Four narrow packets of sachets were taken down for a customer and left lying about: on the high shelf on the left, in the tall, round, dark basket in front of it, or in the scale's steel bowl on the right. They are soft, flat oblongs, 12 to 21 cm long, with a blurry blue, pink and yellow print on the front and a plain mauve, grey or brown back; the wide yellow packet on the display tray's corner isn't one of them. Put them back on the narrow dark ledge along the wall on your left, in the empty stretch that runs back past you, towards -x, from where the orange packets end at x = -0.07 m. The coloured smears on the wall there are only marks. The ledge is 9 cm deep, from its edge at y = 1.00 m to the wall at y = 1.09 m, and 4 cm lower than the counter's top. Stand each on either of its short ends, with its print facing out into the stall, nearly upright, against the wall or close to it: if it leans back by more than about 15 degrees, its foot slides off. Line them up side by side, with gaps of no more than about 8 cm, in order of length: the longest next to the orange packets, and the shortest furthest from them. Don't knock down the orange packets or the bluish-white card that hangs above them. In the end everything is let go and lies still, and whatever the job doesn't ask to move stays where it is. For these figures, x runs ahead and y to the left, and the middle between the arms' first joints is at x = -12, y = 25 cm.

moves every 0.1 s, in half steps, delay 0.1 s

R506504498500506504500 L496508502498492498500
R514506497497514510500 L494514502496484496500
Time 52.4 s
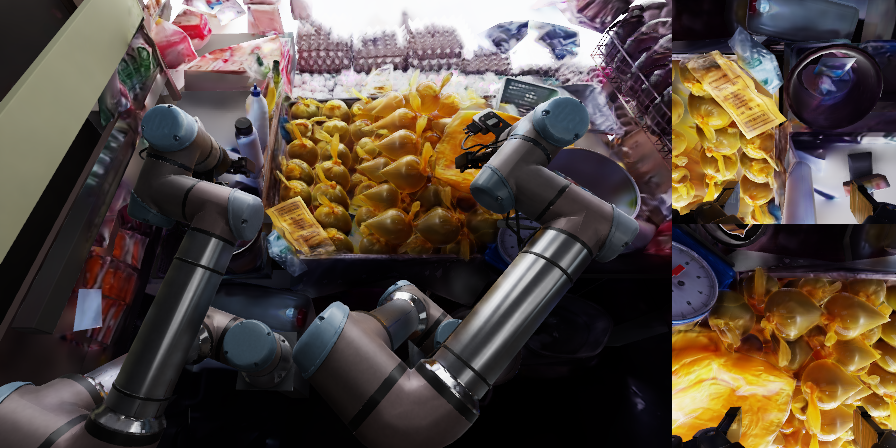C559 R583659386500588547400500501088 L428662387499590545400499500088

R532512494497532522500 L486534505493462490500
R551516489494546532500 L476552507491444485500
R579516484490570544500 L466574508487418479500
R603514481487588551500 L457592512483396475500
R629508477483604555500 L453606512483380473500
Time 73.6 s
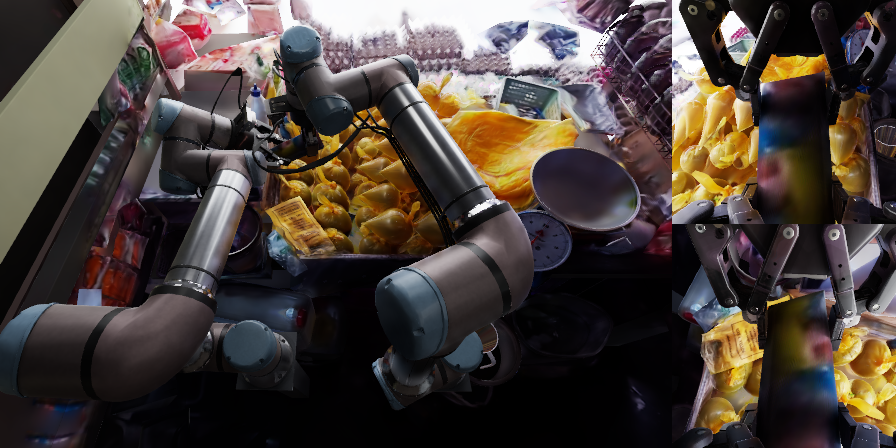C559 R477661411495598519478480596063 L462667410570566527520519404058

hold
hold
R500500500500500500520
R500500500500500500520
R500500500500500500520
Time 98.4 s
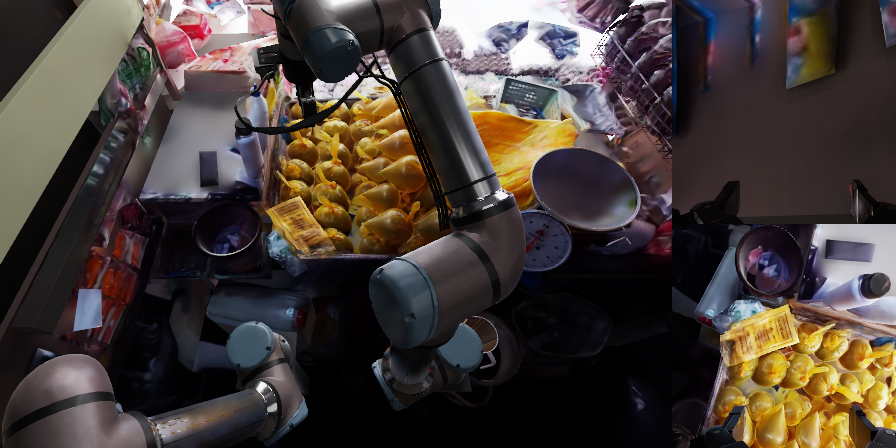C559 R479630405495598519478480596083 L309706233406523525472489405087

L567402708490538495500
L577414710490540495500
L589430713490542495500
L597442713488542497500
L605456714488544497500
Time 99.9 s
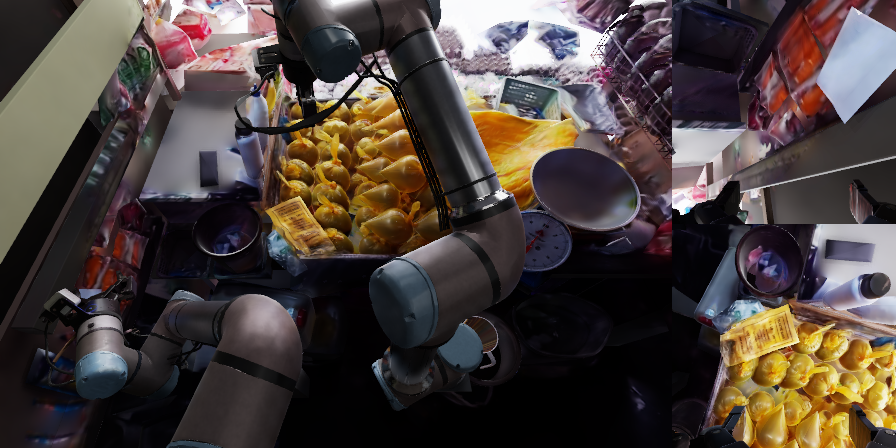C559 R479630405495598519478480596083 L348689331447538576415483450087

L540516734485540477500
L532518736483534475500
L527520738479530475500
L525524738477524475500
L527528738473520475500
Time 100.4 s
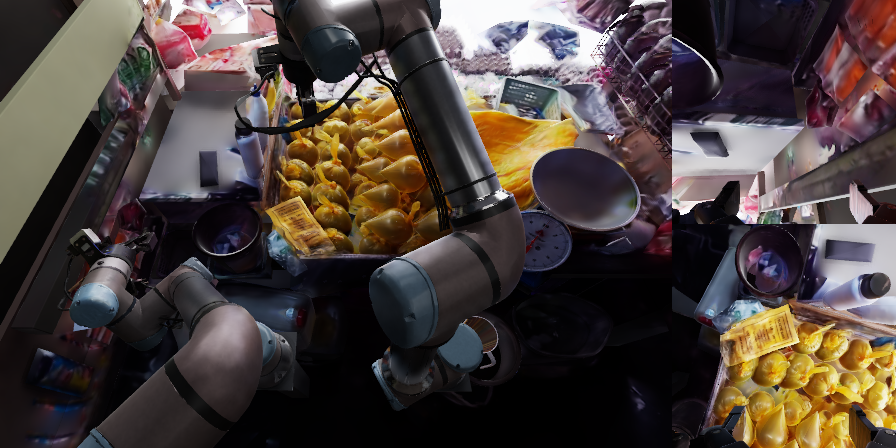C559 R479630405495598519478480596083 L354692366469549581405491470087

L530534736471516476500
L534538734467514476500
L538546730465510478500
L542552729463508480500
L548560725459506482500
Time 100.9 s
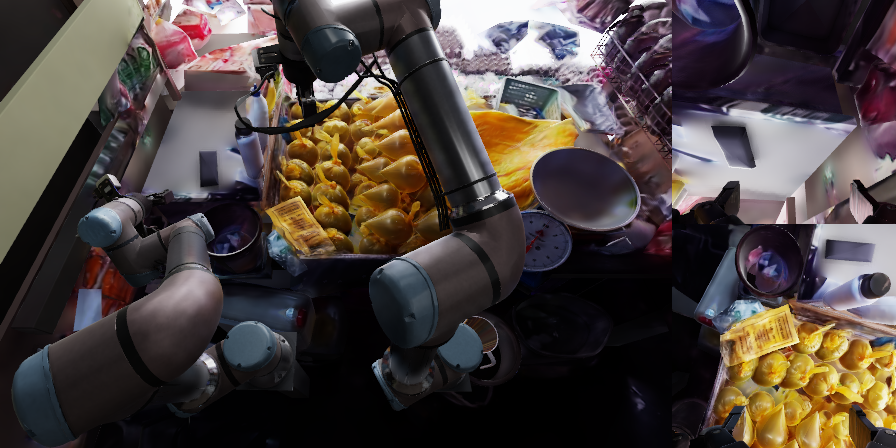C559 R479630405495598519478480596083 L358697401483564575402499479087

L552566721455504484500
L559574715451502485500
L565582710449500487500
L564582688448500491500
L563580668450498493500
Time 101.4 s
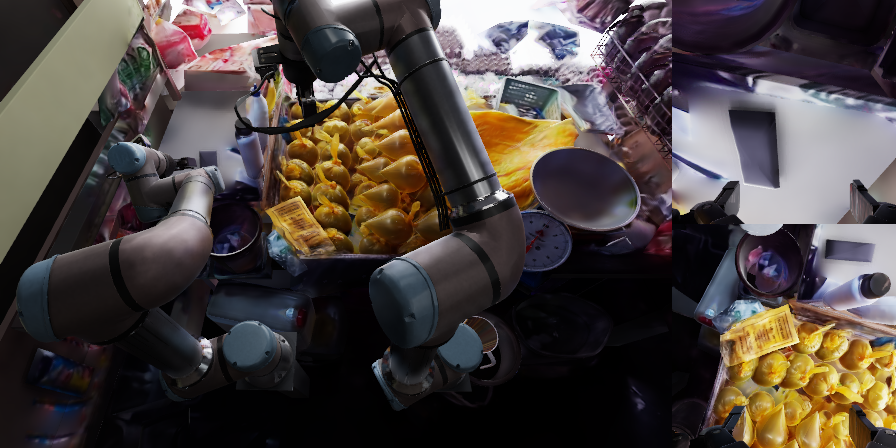C559 R479630405495598519478480596083 L365707435491581557402503480087

L551566629458498496500
L541552596466498498500
L529536562478498499500
L518522535486500499500
L509512519492500500500
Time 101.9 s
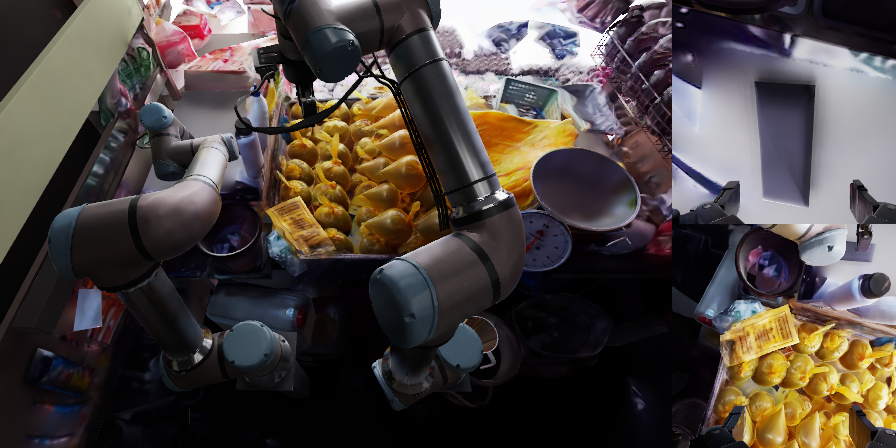C559 R479630405495598519478480596083 L372716453492591540402501479087

L504506508
L502502504
hold
hold
hold
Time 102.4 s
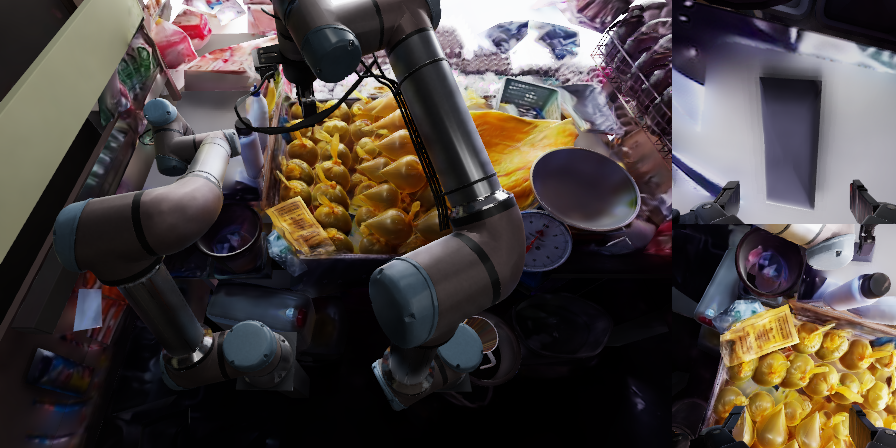C559 R479630405495598519478480596083 L373717455493592537402501479087

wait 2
L500510504
L498522508
L497550520
L494574532
L494590536
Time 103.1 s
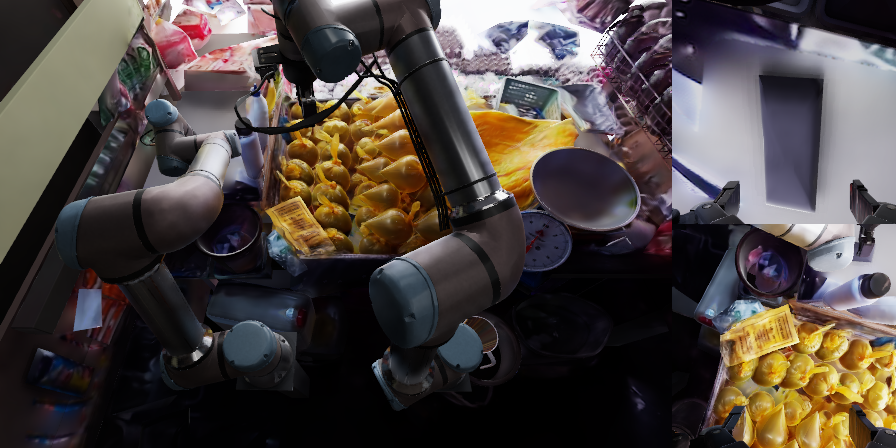C559 R479630405495598519478480596083 L373720456493593537402501479087

L494596540500498502500
L494584534
L494568530
L495552522
L497540518
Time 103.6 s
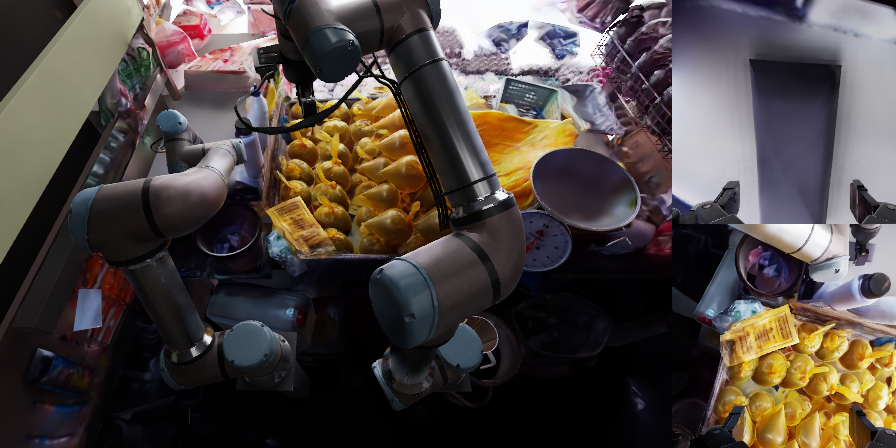C559 R479630405495598519478480596083 L372732461492593537402500478087

L497528512
L498516508
L500510504
L500504502
hold
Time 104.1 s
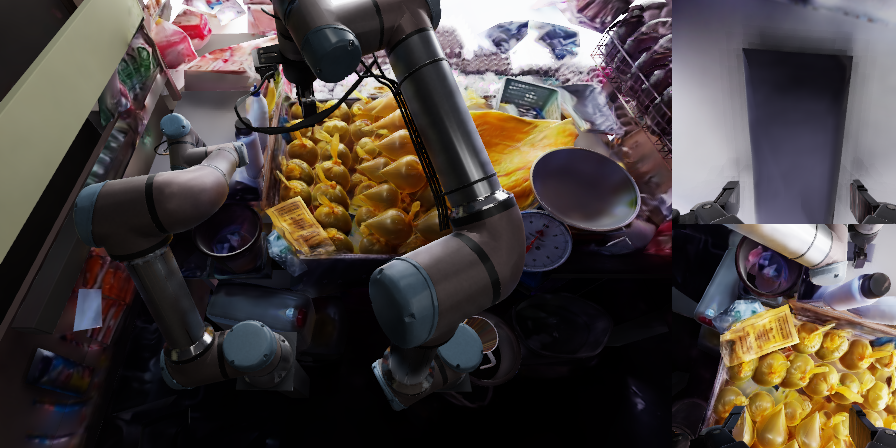C559 R479630405495598519478480596083 L372737463492593537402500478087

hold
hold
L500500500500500500460
L500500500500500500460
L500500500500500500460
hold
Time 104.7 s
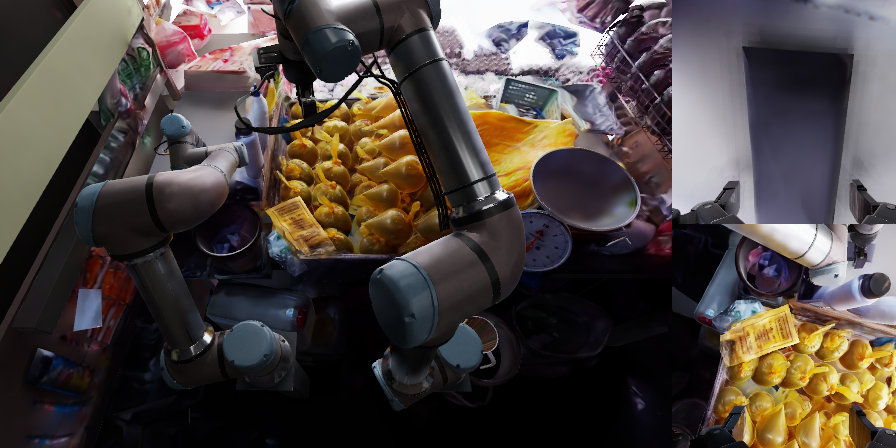C559 R479630405495598519478480596083 L372737463491592537402500478080

R496502500504494500505 L500500500500500500460
R492504498506486502505 L500500498500500500460
R482512495514466505505 L500488496500500500460
R470516492522446507505 L500478496500500500460
R459526488536422510500 L503444490
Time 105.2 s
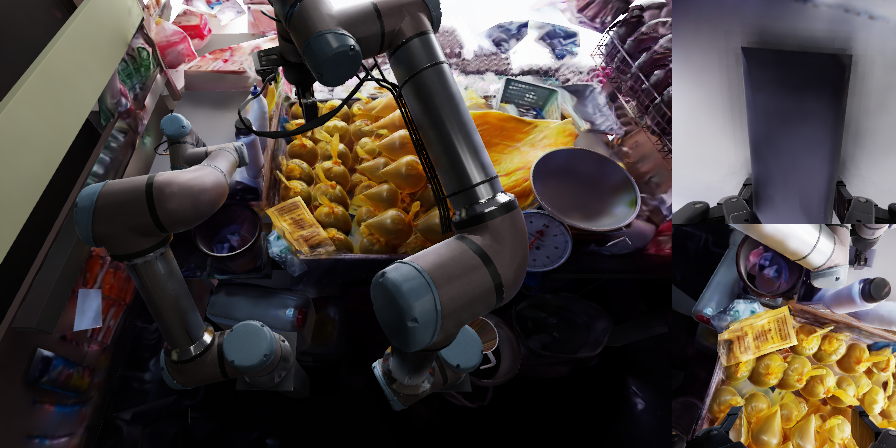C559 R478630405493597521473478594087 L372736463491592537402500478063

R449536483545402512500 L503412486
R445544479555390511500 L512376471490488497490
R441550477563384511500 L518352457480474495490
R443554475572382510500 L530340423472454491490
R441556473578382508500 L538336394469436488490
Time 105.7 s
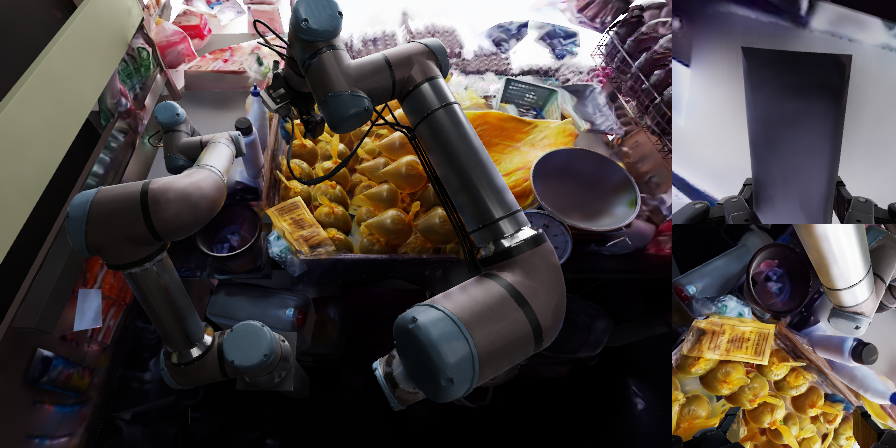C559 R470636403473590535435456562088 L373724460491594533404500474062

R443556471584386506500 L545340366475424487490
R444556469588388505500 L548346346481418485490
R444554465594392503500 L555358333493414484490
R446552463598396501500 L561368325501414482490
R446550459602400501500 L574380320507414478490
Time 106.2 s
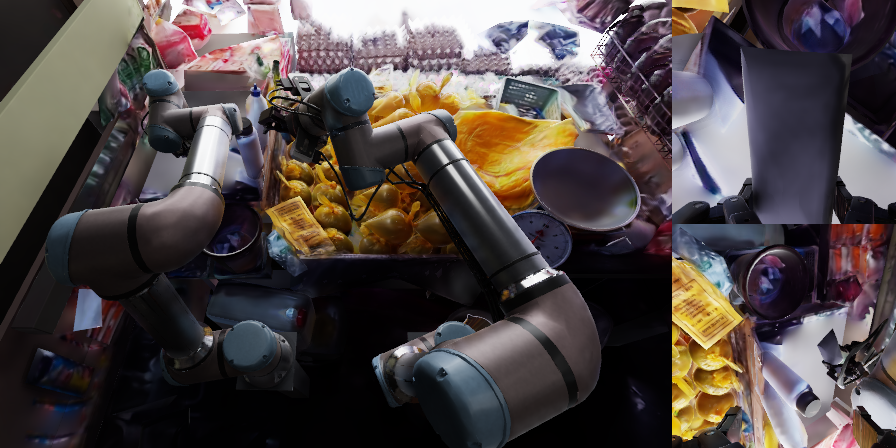C559 R461644399445570545419441493088 L380700441489598518421502439062

R448548457604404501500 L584388320511416479490
R448546455608408502500 L595394325511420479490
R448544453610410502500 L603396331509422480490
R444548455612414504500 L598404351503434486490
R440552457614416504500 L591410369499444490490
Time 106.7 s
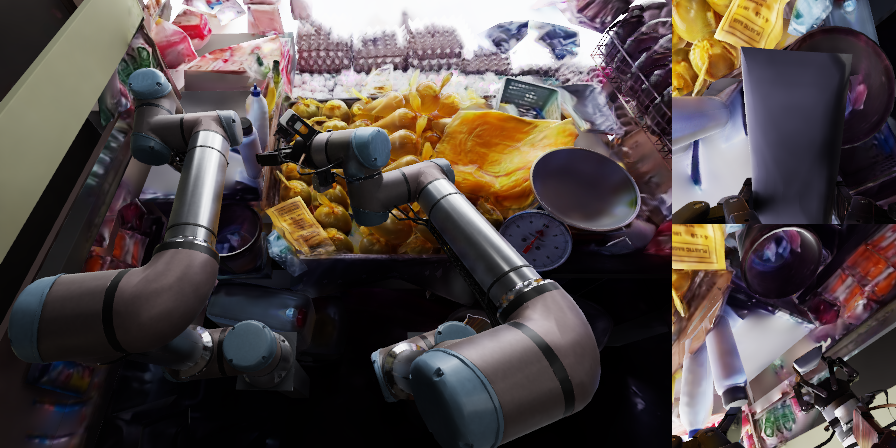C559 R453651394421545542441463428088 L393683415491598518454512412062

R424554466600428505500 L571426400496460494490
R407556475588440505500 L554442425494470498490
R413548487560460503500 L535460452496482500490
R418538494538474502500 L520474471498490500490
R442524499520486501500 L511484485
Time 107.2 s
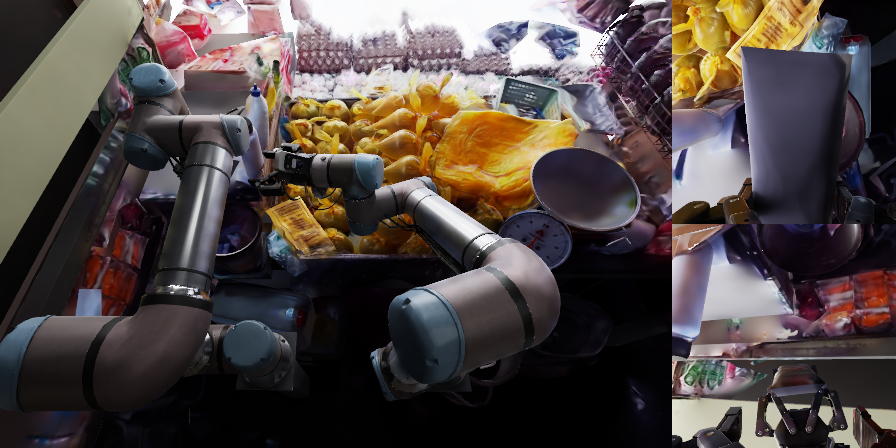C559 R441659390408525529472504404088 L403673400491599514474511404062

R464512500510494501500 L504490492
R480506501 L502494496
R490502501 L500494498
R494500500 L500496498
hold
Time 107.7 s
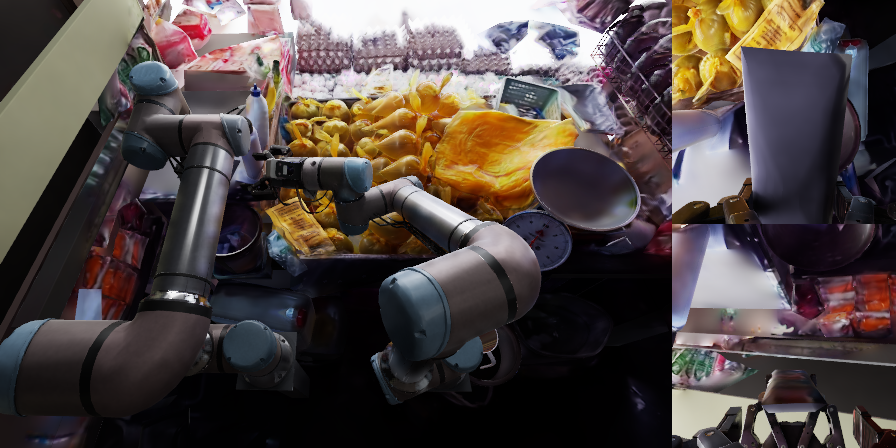C559 R436661390406523526476511404088 L404672399491599514476511404062

hold
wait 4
R490502503
R478504509
R463506512498500502500
R451508515
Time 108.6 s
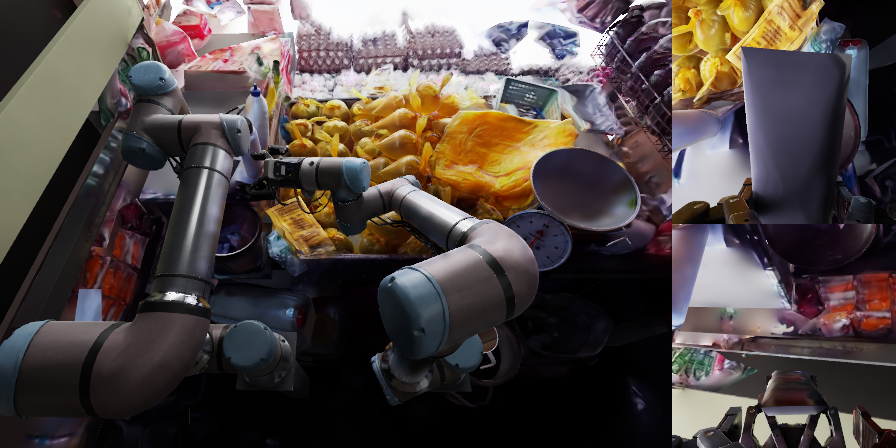C559 R434661390406523526476511404088 L404672399491599514476511404062

R445510517
R441512517
R439514517
R439514517
R443514515
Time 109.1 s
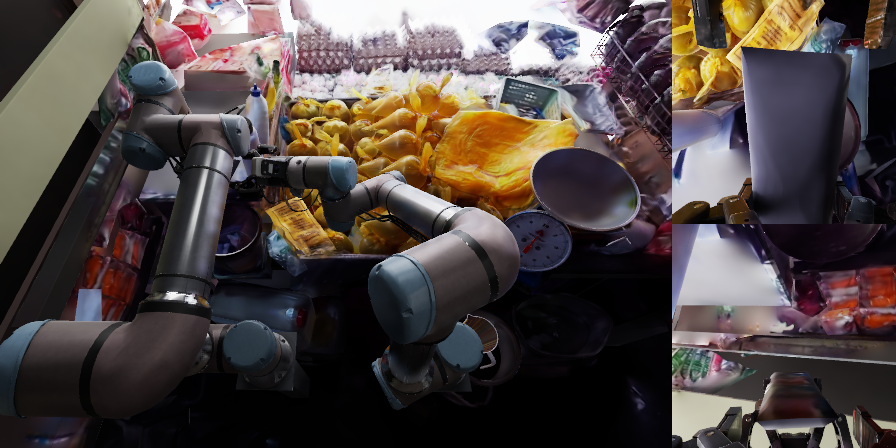C559 R426663392406523526476510404088 L404672399491599514476511404062

R449514515
R463510510
R476506507
R488504503500498500460
R494502502500498500460
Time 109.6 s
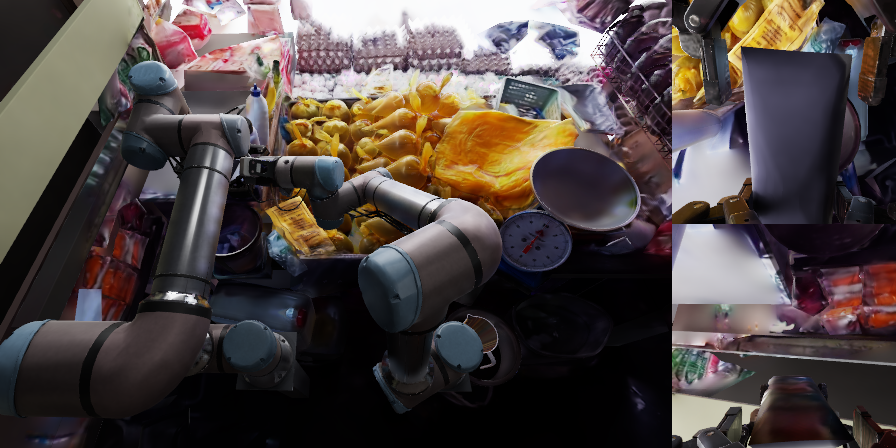C559 R419665394406523526476510404088 L404672399491599514476511404062

R498502500500500500460
hold
R500500500500500500460
R502500502500500500460
R502500502500500500460
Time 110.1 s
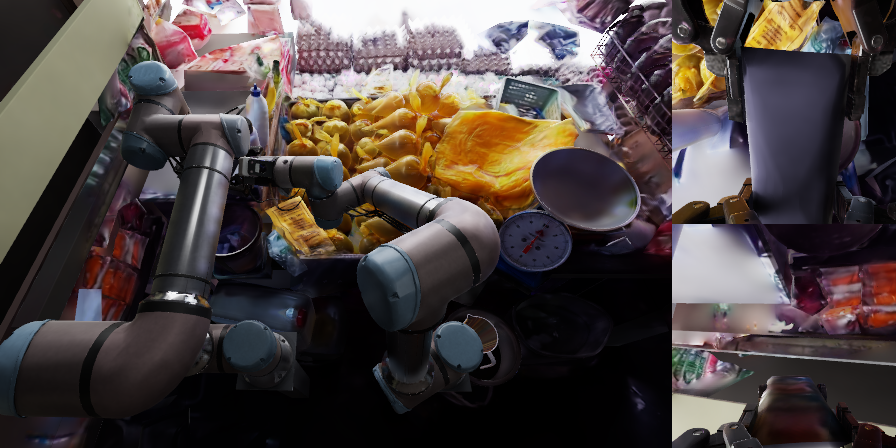C559 R419665394406523526476510403065 L404672399491599514476511404062

R502500502500500500460
hold
hold
L502500500500500500525
L502500500500500500525
L500500500500500500525
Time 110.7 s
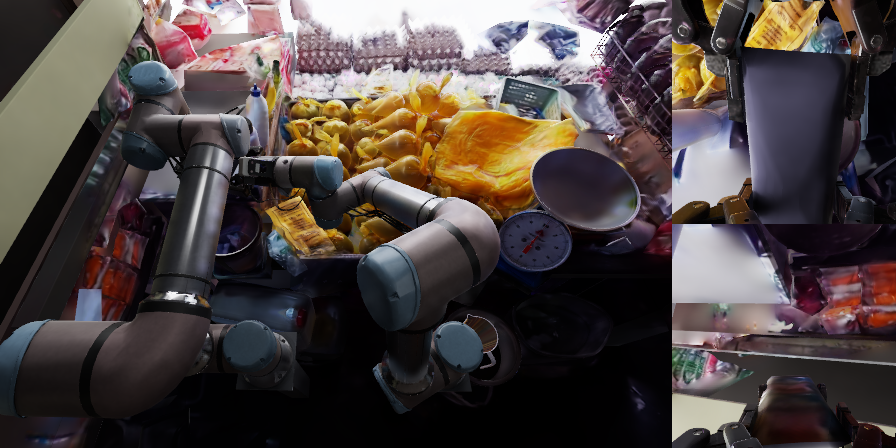C559 R419665394406523525476510403065 L404672399491599514476511404062

L500498500500500500525
L502484498500500500519
L502472496
L506432492
L509398488
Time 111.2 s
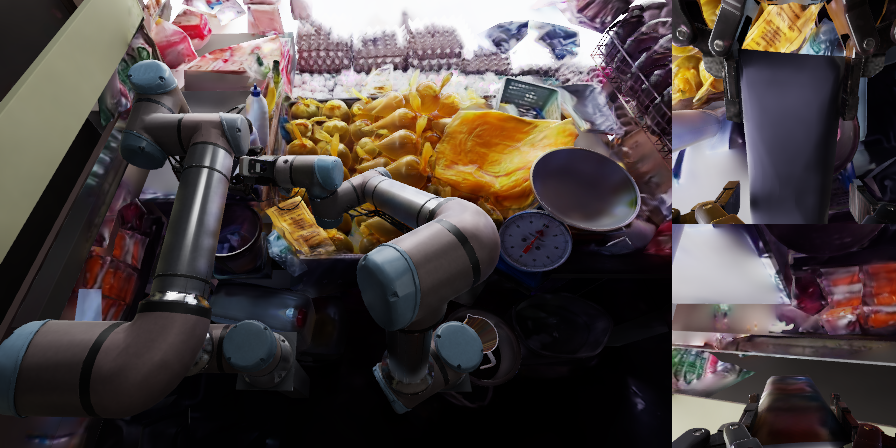C559 R419665395406523526476510403065 L404670398491599514476511404087

L499400484483506479500
L489412481464512456500
R500500498486504503490 L466446490456516426500
R500500498472508507490 L448472501453516399500
R500500498445514515490 L431484516468508390500
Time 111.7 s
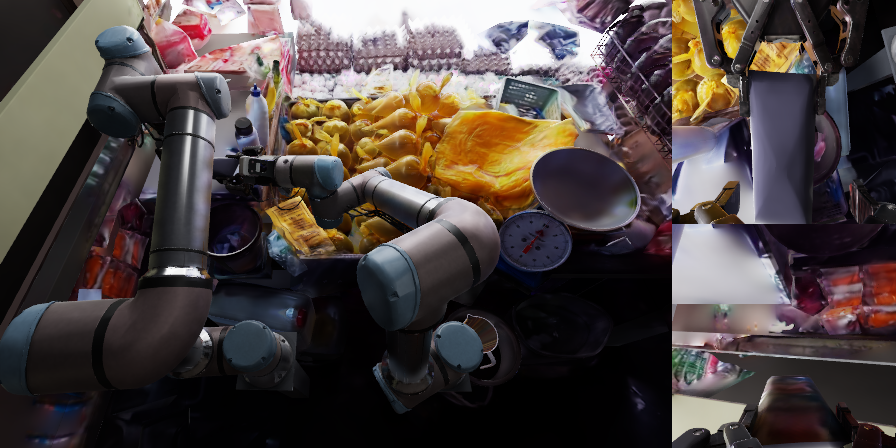C559 R419665395406523526475508403065 L404658396507600501472503404087

R498500498423518520490 L418486530482500389500
R498500496396524529490 L422486534495494410500
R498500496376530534490 L430488532502490430500
R500498498356534540490 L449490523504492454500
R500498498341538544490 L465494516503494474500
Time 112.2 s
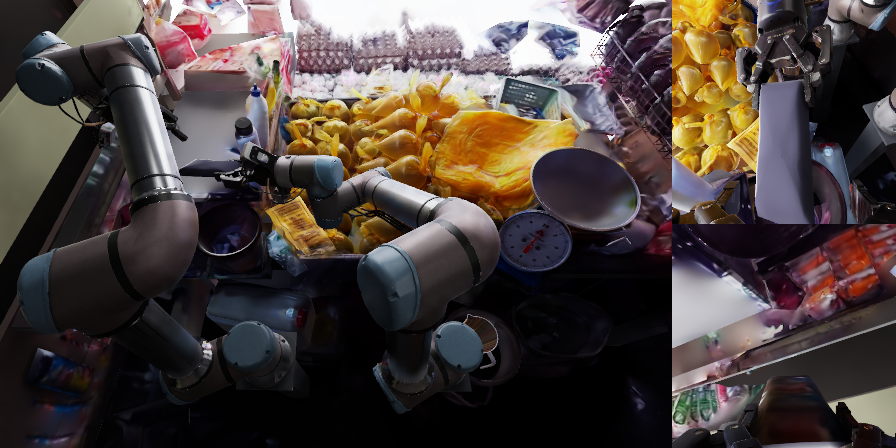C559 R419665395406523526467464413065 L394656399554583490473506404087

R500498498329542547490 L479496509503496486500
R500500500319544551490 L488498505502498494500
R500500500309546552490 L494500504
R500500500301550556490 L496500502
R500500500295550557490
